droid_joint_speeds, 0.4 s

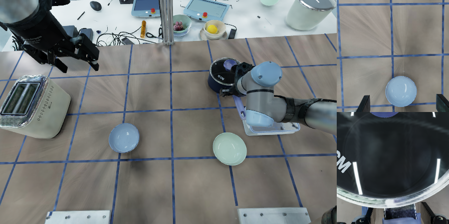R joints 84 -64 118 -165 -88 -5, 611 -297 32, 33 -1 -94, -1 -100 1, 64. L joints -89 -89 -88 -87 88 2, 510 238 373, 8 -3 -100, 0 -100 3, 87. Camera 223 -14 696, 42 4 -91, -2 -100 -5

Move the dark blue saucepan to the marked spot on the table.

[0.00, 0.00, 0.00, 0.01, 0.00, 0.00, 0.88, 0.00, 0.00, 0.00, 0.00, 0.00, 0.00, 0.00]
